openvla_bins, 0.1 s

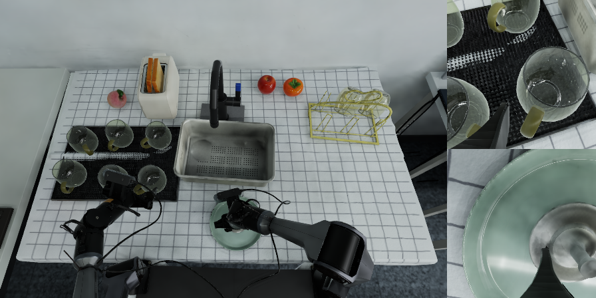R 43 246 889, 0 36 93, 97 -23 9, 39. L -266 118 827, 22 -28 94, 96 25 -14, 100. Camera 937, -2 -42 -91

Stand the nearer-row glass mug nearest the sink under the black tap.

128 128 128 128 128 128 101 128 128 128 128 128 128 255
